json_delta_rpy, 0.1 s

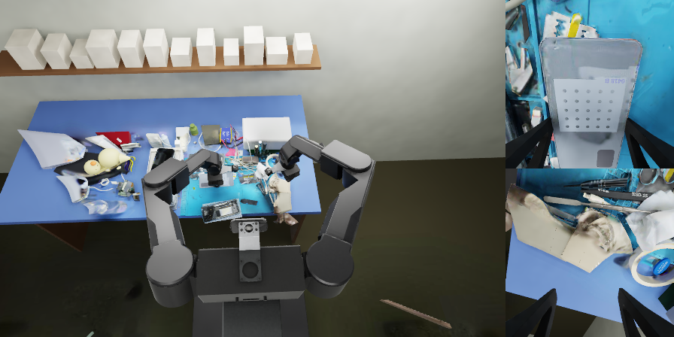R 489 -179 110, 0 0 -100, 92 39 0, 61. L 534 135 15, 5 -1 -100, -100 -5 -5, 73. Camera -186 13 1287, 52 -3 -85, -5 -100 1

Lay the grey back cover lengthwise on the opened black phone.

{"left": {"position": {"x": 2.0, "y": 1.3, "z": 6.7}, "rotation": {"roll": 0.1, "pitch": -0.3, "yaw": 1.1}, "grip": 0.68}}
